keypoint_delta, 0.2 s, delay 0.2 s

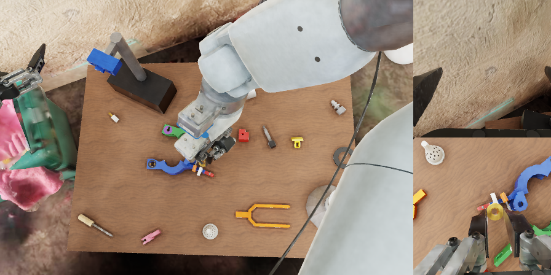R -92 785 164, -24 92 -29, -77 0 64, 19. L -399 584 345, 17 28 95, 98 1 -18, 101. Camera 967, -11 96 26, 99 11 0

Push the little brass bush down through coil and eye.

R493499534492501507513501486 L500500500
